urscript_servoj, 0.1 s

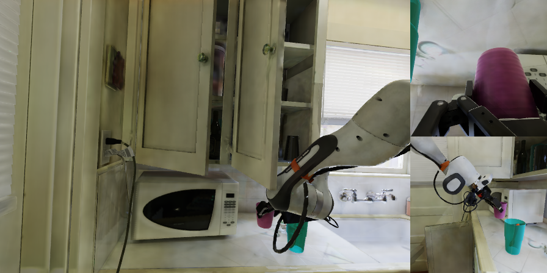R joints -10 4 -1 -138 23 186 -21, 628 -165 161, 66 -17 -74, 25 97 0, 67. Camera 89 503 476, 84 -54 0, -54 -84 5
servoj([-0.1677, 0.0663, -0.0190, -2.4003, 0.4095, 3.2504, -0.3603])
rq_move(52)

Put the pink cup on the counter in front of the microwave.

servoj([-0.5383, 0.1998, 0.3441, -2.3953, 0.3634, 3.3961, -0.3691])
rq_move(173)
